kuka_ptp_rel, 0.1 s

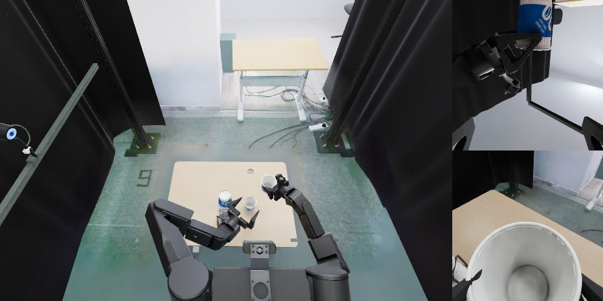R joints -24 23 21 -92 -36 18 41, 527 -119 330, 70 59 -41, 64 -77 0, 72. L joints 64 -30 -116 126 -102 -63 -34, 377 -2 384, 76 -64 1, 64 76 1, 98. Camera -110 75 1416, 62 3 -78, 1 -100 -2

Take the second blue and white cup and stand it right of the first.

R: PTP_REL {A1 0.03, A2 0.06, A3 0.22, A4 1.37, A5 0.11, A6 0.44, A7 -0.70}
R: GRIP(69.4)
L: PTP_REL {A1 -0.73, A2 -0.43, A3 0.33, A4 0.12, A5 -0.74, A6 0.19, A7 0.67}
L: GRIP(100.0)
